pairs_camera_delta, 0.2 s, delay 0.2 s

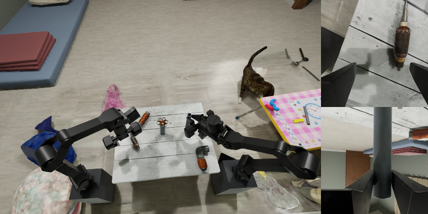R 160 56 874, -55 -40 73, -80 50 -33, 19. L -184 178 850, 0 56 83, 86 -43 29, 69. Camera 902, -1 -56 -83

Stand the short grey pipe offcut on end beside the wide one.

R: position x=+2 y=+5 z=+5 rotation rx=+0.2 ry=-0.2 rz=+0.3 grip=-7 | L: position x=+0 y=+0 z=+0 rotation rx=+0.0 ry=-0.1 rz=-0.1 grip=+1
